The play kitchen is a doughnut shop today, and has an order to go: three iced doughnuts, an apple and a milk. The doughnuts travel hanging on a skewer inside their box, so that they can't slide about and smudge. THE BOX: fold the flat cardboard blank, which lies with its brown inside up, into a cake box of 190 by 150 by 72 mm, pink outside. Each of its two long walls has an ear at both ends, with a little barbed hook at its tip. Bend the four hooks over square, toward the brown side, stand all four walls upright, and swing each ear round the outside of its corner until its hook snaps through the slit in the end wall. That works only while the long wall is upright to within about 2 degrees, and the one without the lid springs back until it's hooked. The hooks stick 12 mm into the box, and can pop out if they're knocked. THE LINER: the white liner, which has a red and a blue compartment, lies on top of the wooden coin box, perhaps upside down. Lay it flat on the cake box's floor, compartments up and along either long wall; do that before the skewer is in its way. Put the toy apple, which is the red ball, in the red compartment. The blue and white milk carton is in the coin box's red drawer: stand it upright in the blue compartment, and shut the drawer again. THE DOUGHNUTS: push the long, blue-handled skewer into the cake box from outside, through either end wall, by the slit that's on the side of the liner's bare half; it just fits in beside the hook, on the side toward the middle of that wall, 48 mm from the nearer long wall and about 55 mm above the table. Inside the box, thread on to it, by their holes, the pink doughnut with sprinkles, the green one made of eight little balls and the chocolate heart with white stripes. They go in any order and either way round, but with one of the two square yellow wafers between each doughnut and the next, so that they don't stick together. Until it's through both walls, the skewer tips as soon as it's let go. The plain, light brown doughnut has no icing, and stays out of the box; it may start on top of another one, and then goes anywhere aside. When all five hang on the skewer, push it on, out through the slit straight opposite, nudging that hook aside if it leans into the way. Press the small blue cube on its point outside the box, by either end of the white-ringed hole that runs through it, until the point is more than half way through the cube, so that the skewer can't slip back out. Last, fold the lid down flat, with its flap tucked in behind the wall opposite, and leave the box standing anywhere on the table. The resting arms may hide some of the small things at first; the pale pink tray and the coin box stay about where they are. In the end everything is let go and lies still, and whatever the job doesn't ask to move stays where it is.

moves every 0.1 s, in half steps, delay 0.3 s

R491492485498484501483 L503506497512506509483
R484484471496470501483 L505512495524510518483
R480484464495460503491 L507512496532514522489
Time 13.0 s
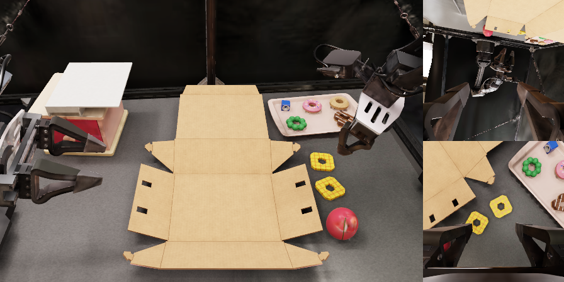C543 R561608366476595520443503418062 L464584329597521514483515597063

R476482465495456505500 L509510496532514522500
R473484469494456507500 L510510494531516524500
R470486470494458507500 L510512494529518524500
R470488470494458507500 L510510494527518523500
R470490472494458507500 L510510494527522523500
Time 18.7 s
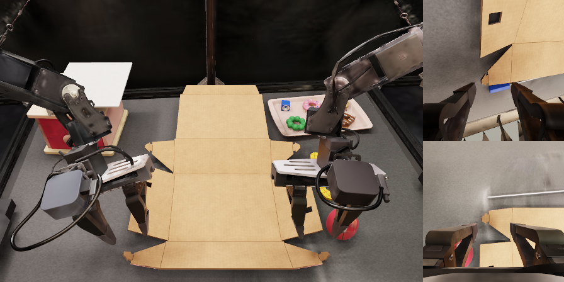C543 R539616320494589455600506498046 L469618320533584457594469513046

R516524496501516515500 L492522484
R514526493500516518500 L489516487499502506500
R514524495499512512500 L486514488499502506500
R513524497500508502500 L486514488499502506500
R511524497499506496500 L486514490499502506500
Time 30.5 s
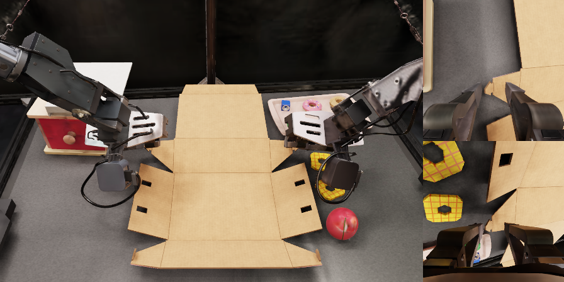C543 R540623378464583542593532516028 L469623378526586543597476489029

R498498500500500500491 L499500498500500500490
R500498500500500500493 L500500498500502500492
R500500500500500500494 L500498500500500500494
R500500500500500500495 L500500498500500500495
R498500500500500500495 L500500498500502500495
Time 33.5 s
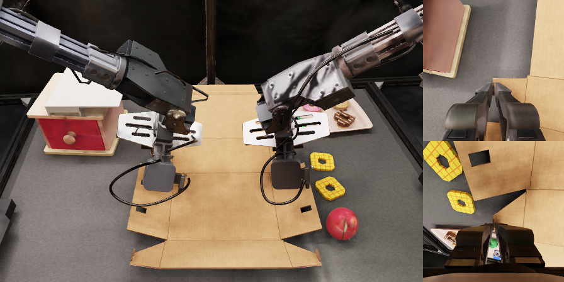C543 R540623378530585542595473486007 L469623378470586542595527514007

R507484446480486538500 L491480452481510460500
R509488445480488538500 L489484454481508460500
R509492445480488538500 L487488453479508460500
R511494445478488538500 L487490452479508460500
R513498446478488538500 L489490452479508460500
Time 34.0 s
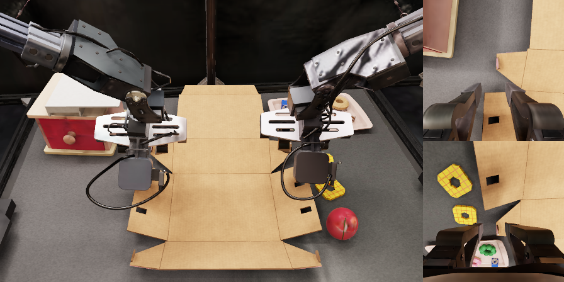C543 R541619369506595531600496493031 L468619368494595530600505506031

R513498446478488538500 L488492450479506460500
R512502450478490538500 L487498452479504460500
R512504450479492536500 L489500452479504460500
R508514450479494536500 L493508453479502460500
R504524451479496536500 L497518452479502462500
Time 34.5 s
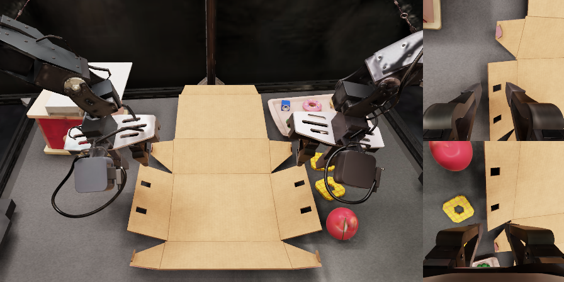C543 R543616357476596514597524501031 L465617357523596514597477498031

R489548470486500523500 L512542470485496476500
R475564492493506511500 L527562490490490489500
R484554500496506501500 L519552498496492499500
R485532502499506498500 L517530496498494501500
R481514502 L522512495
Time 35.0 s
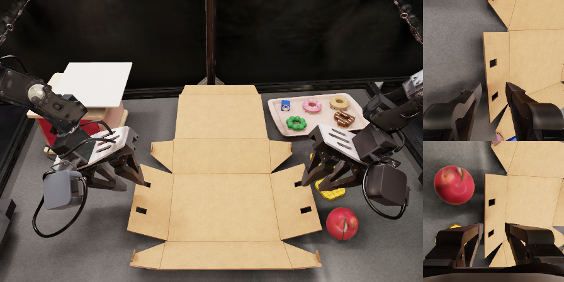C543 R542620347453588500588547503031 L466621348547588500588453496031

R477496503499502485500 L526496496499498514500
R475482500501498471500 L525482500499498529500
R474474498503496464500 L529472501501502537500
R465470500503496464500 L534468502505506538500
R457468498502496466500 L539470501505506536500
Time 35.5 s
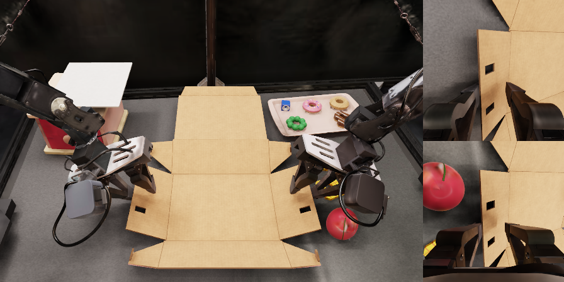C543 R538624348459591499591541498032 L470625348543590499590457502032

R455472497502498466500 L543472500504506536500
R460480494502498474500 L539480499504504528500
R468486496502498482500 L533486498502502517500
R472490495500498490500 L527490498501502511500
R474492496500498492500 L528490496500502508500
